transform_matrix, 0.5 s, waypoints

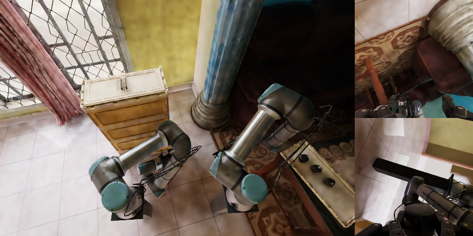R 293 -256 461, -38 91 -16, -34 2 94, 49. L 317 -9 422, 36 -90 -25, 86 22 46, 72. Camera -124 43 1628, 54 -3 -84, -6 -100 0
right matrix: -0.861 -0.338 -0.381 0.293 -0.411 0.019 0.911 -0.256 -0.301 0.941 -0.156 0.461; gripper: 0.049
left matrix: 0.353 0.863 0.360 0.317 0.384 0.217 -0.898 -0.009 -0.853 0.455 -0.254 0.422; gripper: 0.072

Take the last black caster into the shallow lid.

right matrix: -0.845 -0.251 -0.471 0.207 -0.525 0.230 0.819 -0.435 -0.097 0.940 -0.327 0.536; gripper: 0.009
left matrix: 0.353 0.864 0.359 0.317 0.386 0.215 -0.897 -0.008 -0.852 0.455 -0.257 0.422
